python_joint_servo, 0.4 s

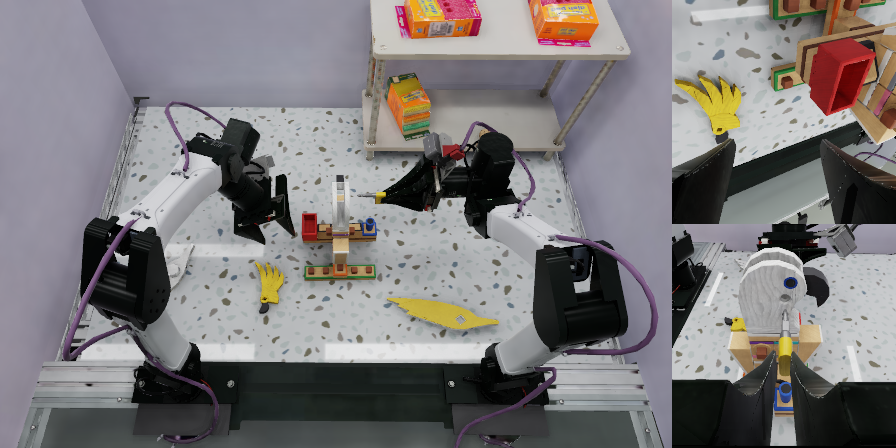R joints 10 89 49 36 -83 -5, 308 -85 229, -3 100 -1, 100 3 1, 10. L joints -18 97 79 -61 23 -24, 274 133 136, 3 -43 -90, 6 -90 43, 70. Camera -170 15 961, 49 0 -87, 0 -100 1
right.servo_j([0.178, 1.559, 0.861, 0.626, -1.442, -0.082])
right.gripper.move(0.010)
left.servo_j([-0.313, 1.700, 1.371, -1.059, 0.405, -0.413])
left.gripper.move(0.070)

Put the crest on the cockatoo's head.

right.gripper.move(0.000)
left.servo_j([-0.305, 1.833, 1.465, -1.251, 0.269, -0.611])
left.gripper.move(0.071)
